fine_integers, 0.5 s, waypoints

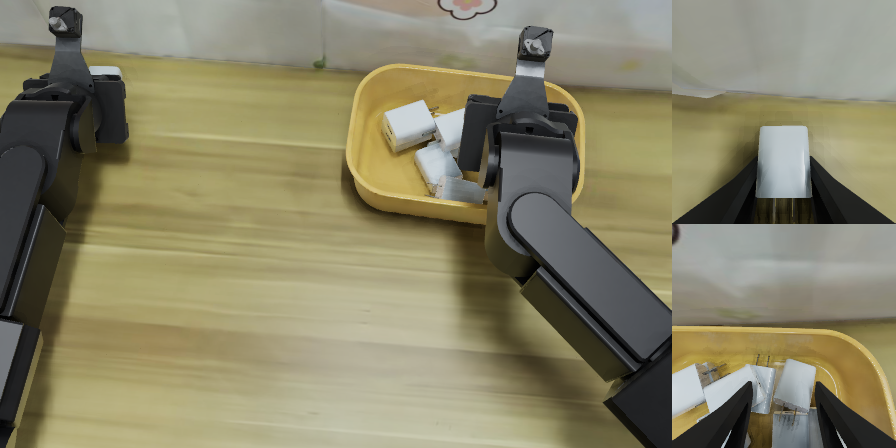R 568 -157 76, 73 -2 -68, -3 -100 0, 49. L 597 293 15, 71 5 -70, 6 -100 0, 36. Camera 124 -21 763, 41 4 -91, 9 -100 0
56750,-15729,7570,28724,-516,12431,4857,59726,29287,1469,-28703,-868,-12059,3590

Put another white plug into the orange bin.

46066,-19582,10229,30731,4748,8195,7609,58152,22273,9946,-28998,1138,-12719,2068
